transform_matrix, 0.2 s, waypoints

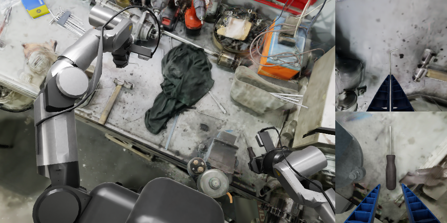R 344 -271 47, 11 9 -99, 63 -78 0, 42. L 510 364 66, 6 2 -100, -95 -30 -6, 2. Camera 141 10 996, 25 11 -96, 40 -92 0
right matrix: 0.769 0.630 0.107 0.344 0.624 -0.776 0.090 -0.271 0.139 -0.003 -0.990 0.047; gripper: 0.042
left matrix: 0.300 -0.952 0.056 0.510 -0.954 -0.300 0.020 0.364 -0.002 -0.059 -0.998 0.066; gripper: 0.002

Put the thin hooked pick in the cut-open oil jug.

right matrix: 0.770 0.629 0.106 0.343 0.624 -0.777 0.085 -0.271 0.136 0.000 -0.991 0.047
left matrix: 0.300 -0.952 0.061 0.511 -0.954 -0.299 0.025 0.366 -0.005 -0.066 -0.998 0.067; gripper: 0.000
